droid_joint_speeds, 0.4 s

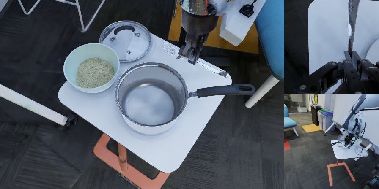R joints 12 44 -22 -118 52 154 71, 548 -116 108, 6 10 -99, 82 -57 -1, 6. Camera 886 -256 571, -46 1 -89, 3 100 0

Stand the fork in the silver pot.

[-0.32, -0.05, 0.07, 0.26, 0.09, -0.35, -0.22, 1.00]
